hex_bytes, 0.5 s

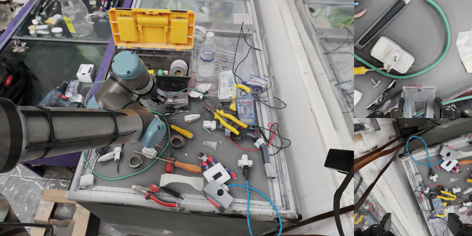R 292 341 126, 18 88 44, -92 -1 39, 88. L -85 692 554, 14 92 37, -84 -9 54, 46. Camera 768, 0 83 56, 100 0 0

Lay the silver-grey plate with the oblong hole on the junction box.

8008008008008008000006896D881992D6DDD42EC8
